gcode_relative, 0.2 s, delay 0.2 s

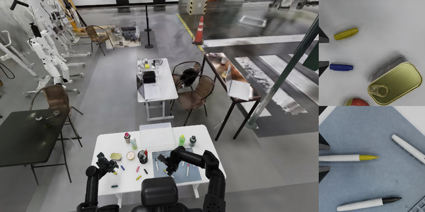R 386 -104 59, 1 0 -100, 75 -66 0, 25. L 433 368 89, 17 -16 -97, 67 -70 23, 29. Camera -85 -9 1349, 70 -2 -71, -4 -100 -2

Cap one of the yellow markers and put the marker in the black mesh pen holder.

T1 G91 G1 X-0.3 Y-0.3 Z-0.3 A0.0 B0.0 C0.0 S26.5
T2 G91 G1 X0.0 Y-2.4 Z-8.8 A1.9 B2.4 C5.3 S29.3
